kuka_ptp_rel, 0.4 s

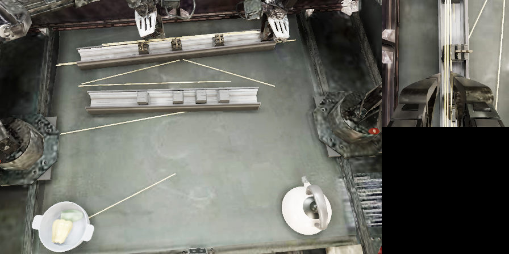R joints -65 10 29 22 46 -81, 309 -264 37, -2 28 -96, -100 -4 0, 9. L joints 44 24 -1 -20 51 52, 314 54 82, 1 -40 -92, -100 -3 0, 13. Camera -283 11 831, 36 -2 -93, -8 -100 0

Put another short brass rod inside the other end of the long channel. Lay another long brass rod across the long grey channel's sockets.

R: PTP_REL {A1 -0.08, A2 -2.40, A3 -0.97, A4 -1.10, A5 3.20, A6 1.56}
R: GRIP(7.8)
L: PTP_REL {A1 -0.88, A2 0.16, A3 0.88, A4 1.71, A5 -1.18, A6 -2.11}
L: GRIP(31.6)
